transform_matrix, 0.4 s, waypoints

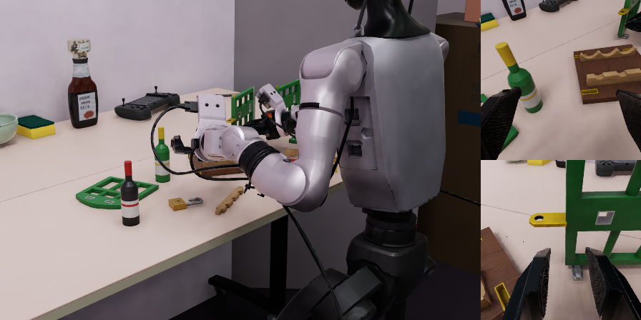R 414 -92 45, 90 36 -26, 37 -93 0, 31. L 304 148 86, 84 -46 -29, -52 -84 -14, 82. Camera -585 954 466, 66 -68 -32, -72 -69 0
right matrix: 0.241 0.371 0.897 0.414 0.092 -0.928 0.360 -0.092 0.966 -0.004 -0.258 0.045; gripper: 0.031
left matrix: 0.184 -0.518 0.835 0.304 -0.270 -0.844 -0.464 0.148 0.945 -0.140 -0.295 0.086; gripper: 0.082

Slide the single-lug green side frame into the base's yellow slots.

right matrix: 0.245 0.370 0.896 0.428 0.092 -0.929 0.359 -0.087 0.965 -0.006 -0.262 0.039; gripper: 0.030
left matrix: 0.184 -0.518 0.836 0.304 -0.269 -0.844 -0.464 0.147 0.945 -0.140 -0.294 0.086
